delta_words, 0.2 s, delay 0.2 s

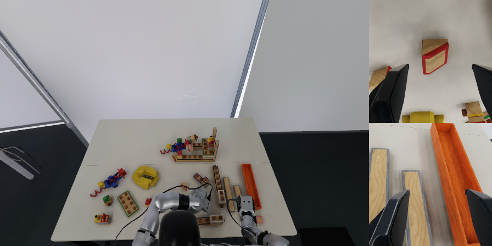R 305 921 334, 22 39 89, 96 -23 -14, 48. L 26 955 317, -23 97 11, -47 -1 -88, 58. Camera 1015, 0 74 67, 100 0 0

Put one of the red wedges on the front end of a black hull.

R right 0 tipaway 0 close 1 L left 6 down 22 away 5 ccw 1 open 1
